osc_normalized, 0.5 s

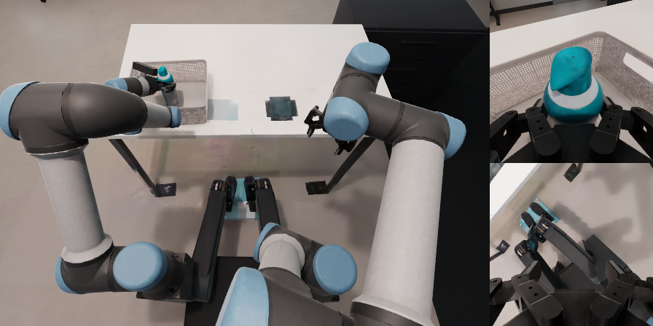R 327 -239 308, -1 2 -100, -66 -75 -1, 85. L 744 328 130, 75 -33 -57, -41 -91 -1, 61. Camera -96 -10 923, 49 0 -87, 1 -100 1

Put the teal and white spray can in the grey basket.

[0.000, 0.000, 0.000, 0.000, 0.000, 0.000, -1.00, 0.001, -0.001, -0.002, 0.000, 0.000, 0.000, 0.50]
